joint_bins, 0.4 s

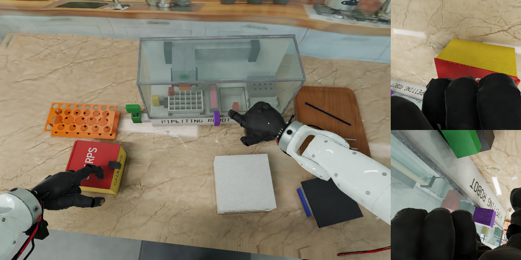R joints -39 -43 2 -79 -52 -6 -19, 506 -105 82, 13 38 -92, -78 -53 -33, 62, tips -47 -100 188, -28 -184 208, -24 -119 108, -11 -113 98, 0 -120 88. L joints 145 -48 -116 -131 23 6 -34, 261 261 127, -14 -68 -72, 83 31 -46, 62, tips -65 115 201, -51 186 198, -32 128 106, -16 126 95, -5 130 83. Camera 164 13 777, 41 3 -91, 9 -100 1

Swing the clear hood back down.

128 124 128 134 128 127 126 173 128 128 128 128 128 128 128 128 128 128 128 128 128 128 128 128 128 128 128 128 128 128 180 128 128 128 128 128 128 128 128 128 128 128 128 128 128 128
